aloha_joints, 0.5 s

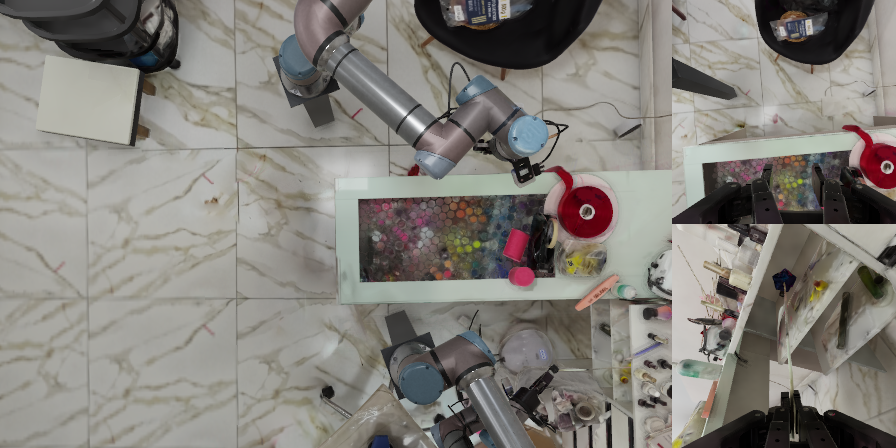R joints 8 -39 148 -168 -23 130, 406 -653 -68, 88 34 -34, -19 -40 -90, 6. L joints 27 -81 72 -80 -90 52, 366 44 402, 0 0 -100, 91 -42 0, 43. Camera 0 10 1981, -4 0 -100, 94 -35 -4
[0.465, -1.421, 1.249, -1.398, -1.562, 0.908, 0.50, 0.139, -0.673, 2.575, -2.929, -0.407, 2.263, 0.07]

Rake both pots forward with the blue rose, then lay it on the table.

[0.465, -1.421, 1.249, -1.398, -1.562, 0.908, 0.50, 0.269, -0.558, 2.502, -3.223, -0.339, 2.540, 0.00]
